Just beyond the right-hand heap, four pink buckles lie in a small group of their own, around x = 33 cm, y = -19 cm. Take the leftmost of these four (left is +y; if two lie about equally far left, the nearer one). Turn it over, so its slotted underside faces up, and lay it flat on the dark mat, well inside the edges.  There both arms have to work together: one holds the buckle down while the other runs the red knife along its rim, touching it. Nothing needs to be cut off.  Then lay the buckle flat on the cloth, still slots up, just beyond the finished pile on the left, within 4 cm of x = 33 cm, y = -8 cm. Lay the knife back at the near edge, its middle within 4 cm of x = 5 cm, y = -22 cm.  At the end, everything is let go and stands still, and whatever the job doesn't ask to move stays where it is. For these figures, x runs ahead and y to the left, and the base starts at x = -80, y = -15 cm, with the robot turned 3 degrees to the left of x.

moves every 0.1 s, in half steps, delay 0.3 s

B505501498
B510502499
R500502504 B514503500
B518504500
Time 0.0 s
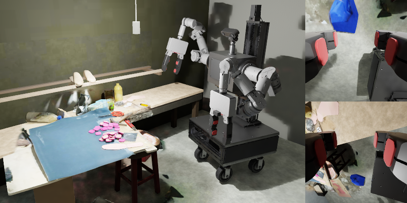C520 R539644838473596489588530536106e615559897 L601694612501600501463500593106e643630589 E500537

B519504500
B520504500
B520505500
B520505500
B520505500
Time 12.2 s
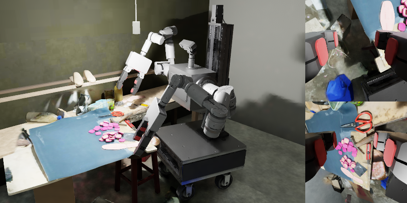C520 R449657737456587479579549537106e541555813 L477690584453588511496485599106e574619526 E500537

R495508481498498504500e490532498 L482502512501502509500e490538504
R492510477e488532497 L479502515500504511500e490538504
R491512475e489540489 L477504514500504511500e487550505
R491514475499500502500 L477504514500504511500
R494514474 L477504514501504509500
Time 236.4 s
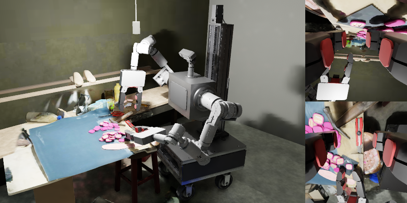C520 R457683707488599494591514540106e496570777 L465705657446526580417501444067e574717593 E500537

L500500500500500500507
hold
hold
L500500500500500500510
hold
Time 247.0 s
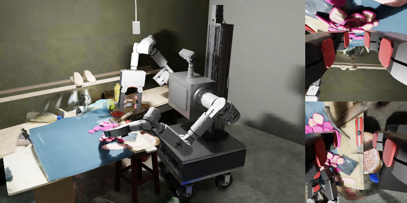C520 R457683707488599494590514540106e496570777 L432699645447544572419500441047e545691575 E500537

L472498489
L480498492
L481498494
L477500493
L472500490
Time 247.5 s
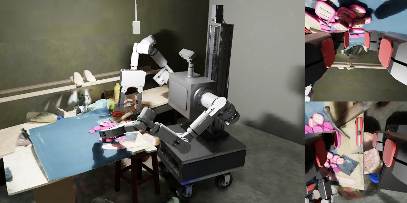C520 R457683707488599494590514540106e496570777 L425698643447543573419500441047e542685573 E500537

L472498490
L473498491e488468486
L473498491e488468486
L476500490
L480498492
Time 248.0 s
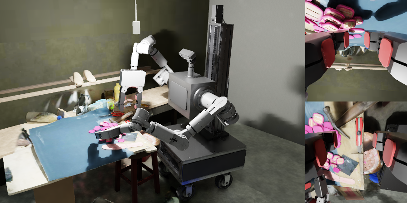C520 R457683707488599494590514540106e496570777 L419699640447543573419500441047e539679572 E500537

L483500495
L483502495
L484504496
L484504496
L487502495
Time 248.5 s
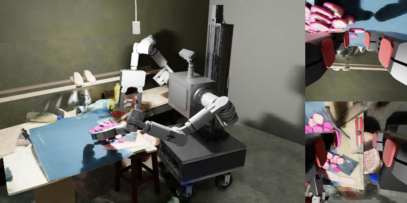C520 R457683707488599494590514540106e496570777 L413700638447544572419500441047e536672570 E500537

L489502495
L488502497
L490502498
L491500496e498480490
L491500496e498480490
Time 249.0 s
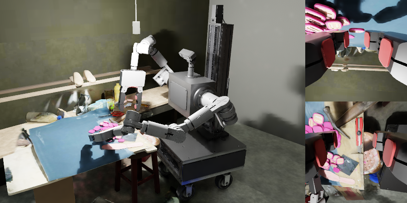C520 R457683707488599494590514540106e496570777 L410702636447544572419500441047e534668571 E500537

L491500501
L493502497
L494500498
L494498498
L496500500
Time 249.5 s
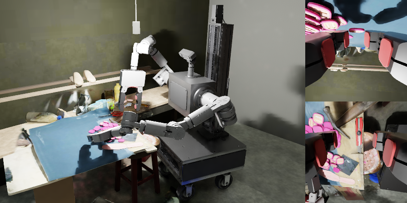C520 R457683707488599494590514540106e496570777 L408703636447544573419500441047e533663570 E500537

L496500500
L496500500
L494500498
L494500498
L494498500
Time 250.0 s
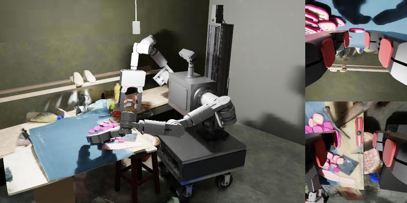C520 R457683707488599494590514540106e496570777 L407703635447544573419500441047e532660570 E500537

L496498500
L496498498e497484497
L494500498
L494500500
L496498500
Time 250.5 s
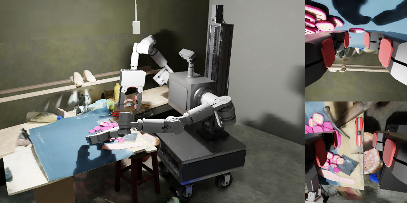C520 R457683707488599494590514540106e496570777 L406703635447543573419500441047e531655571 E500537

hold
hold
hold
hold
L498502499499500497500
